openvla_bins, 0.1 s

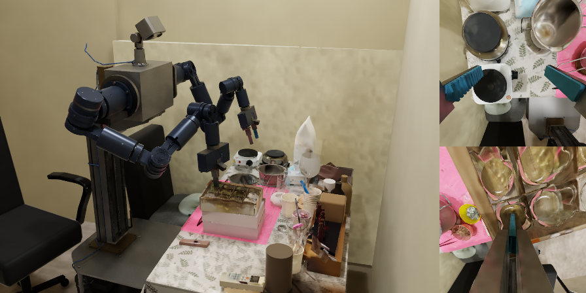R -14 157 1752, 7 95 30, -56 28 -78, 0. L 178 -40 2229, 28 93 23, -35 32 -88, 91. Camera 900, 0 -94 -34

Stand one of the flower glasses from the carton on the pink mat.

128 128 129 128 128 128 111 128 128 128 128 128 128 253
